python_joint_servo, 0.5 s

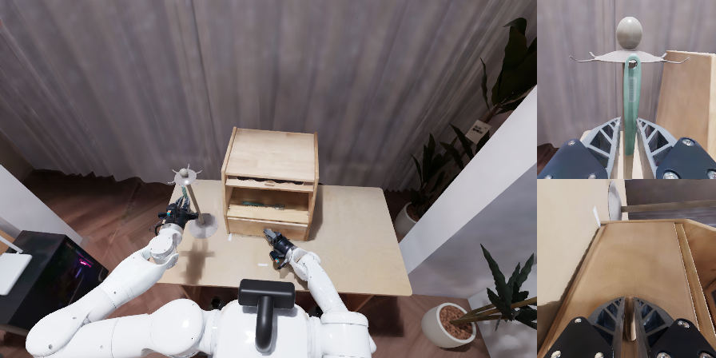R joints -84 -68 59 -87 -72 -22 1, 484 23 88, 64 75 -18, 12 13 98, 9. L joints 0 12 19 -131 -84 -6 31, 473 350 329, 98 2 -17, 3 -100 3, 12. Camera -120 -8 1198, 64 3 -77, 6 -100 2
right.servo_j([-1.473, -1.189, 1.038, -1.517, -1.250, -0.384, 0.016])
right.gripper.move(0.009)
left.servo_j([-0.002, 0.212, 0.338, -2.293, -1.468, -0.109, 0.539])
left.gripper.move(0.012)

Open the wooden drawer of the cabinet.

right.servo_j([-1.664, -1.116, 1.040, -1.713, -1.284, -0.310, -0.009])
right.gripper.move(0.000)
left.servo_j([0.000, 0.196, 0.347, -2.305, -1.466, -0.123, 0.565])
left.gripper.move(0.034)
